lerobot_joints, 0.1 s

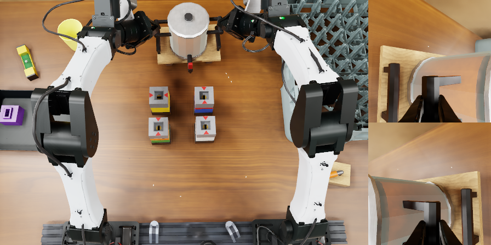R joints 6 132 109 -25 -34 29, 570 -87 136, 47 63 -62, 2 -71 -70, 14. L joints -4 127 100 -20 32 -33, 562 107 135, 52 -59 -62, 4 -71 71, 14. Camera 33 24 898, 30 0 -95, -1 -100 -1
{"right_j1.pos": 6.2, "right_j2.pos": 131.6, "right_j3.pos": 108.5, "right_j4.pos": -25.4, "right_j5.pos": -34.1, "right_j6.pos": 29.2, "right_grip.pos": 15, "left_j1.pos": -3.9, "left_j2.pos": 127.2, "left_j3.pos": 99.9, "left_j4.pos": -20.0, "left_j5.pos": 32.0, "left_j6.pos": -33.1, "left_grip.pos": 15}

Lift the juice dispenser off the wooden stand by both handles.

{"right_j1.pos": 6.2, "right_j2.pos": 130.2, "right_j3.pos": 113.4, "right_j4.pos": -29.7, "right_j5.pos": -34.0, "right_j6.pos": 29.2, "right_grip.pos": 0, "left_j1.pos": -3.9, "left_j2.pos": 125.5, "left_j3.pos": 104.3, "left_j4.pos": -24.4, "left_j5.pos": 32.0, "left_j6.pos": -33.2, "left_grip.pos": 0}
